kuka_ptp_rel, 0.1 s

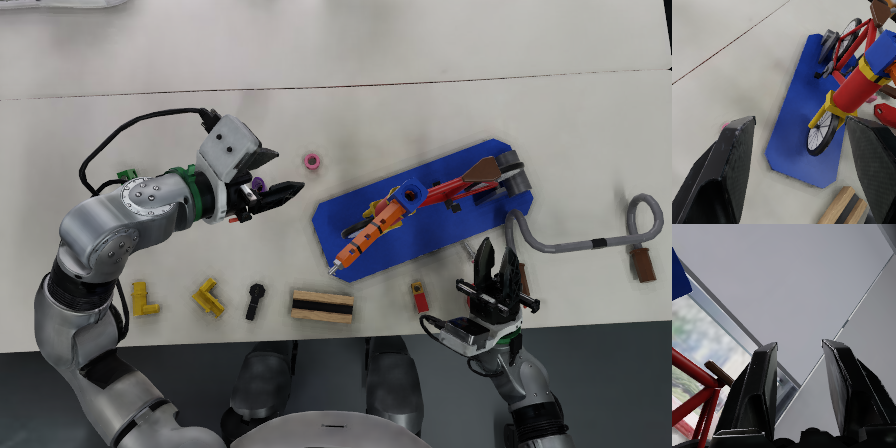R joints 9 -42 12 -6 -34 -29 -60, 247 -188 199, 72 17 67, -44 -65 62, 23. L joints -72 60 -21 2 -91 76 -11, 331 67 221, 38 -73 -56, -73 -61 30, 48. Camera 176 -7 862, 15 2 -99, 3 -100 -1

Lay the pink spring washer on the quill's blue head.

R: PTP_REL {A1 0.07, A2 -0.06, A3 -0.01, A4 0.03, A5 -0.08, A6 -0.04, A7 -0.10}
R: GRIP(23.9)
L: PTP_REL {A1 -0.17, A2 -2.67, A3 -0.89, A4 -0.25, A5 -1.61, A6 -0.62, A7 8.03}
L: GRIP(48.0)
